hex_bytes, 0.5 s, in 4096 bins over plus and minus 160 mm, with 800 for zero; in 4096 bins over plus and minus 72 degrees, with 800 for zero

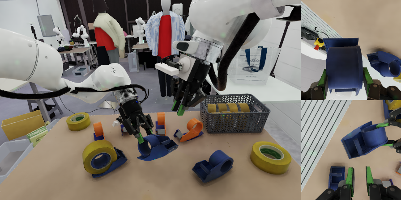R 72 273 463, -37 92 -9, -54 -14 83, 18. L -42 420 500, 40 66 -64, 60 33 72, 51. Camera 569, -3 45 89, 100 7 0

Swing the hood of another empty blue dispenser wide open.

8048008008008007FFC7268572C6DD98F5D2460DFD
